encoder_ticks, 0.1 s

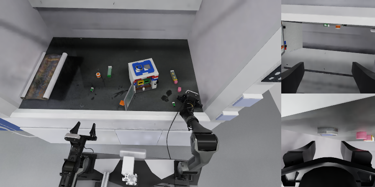R joints 4 99 -45 52 -27 -36, 444 -355 37, 82 -32 -47, 37 93 0, 54. L joints -4 0 3 -1 8 -3, 187 282 90, 99 -8 -7, 7 100 -7, 86. Camera -86 -37 940, 51 2 -86, 6 -100 1
2090,3170,1535,2638,1743,1637,54,2008,2044,2078,2038,2136,2012,86

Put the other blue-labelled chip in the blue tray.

2094,3184,1546,2594,1712,1686,54,2008,2044,2078,2038,2136,2012,86
